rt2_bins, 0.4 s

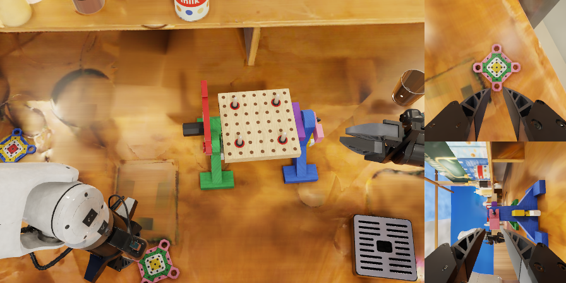R 389 -233 127, 24 97 0, 0 0 -100, 35. L 214 189 29, -10 -20 -97, -90 43 0, 32. Camera 94 39 784, 42 -1 -91, -4 -100 0

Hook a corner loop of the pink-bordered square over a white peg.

0 128 128 128 128 128 128 153 127 127 121 128 128 128 166
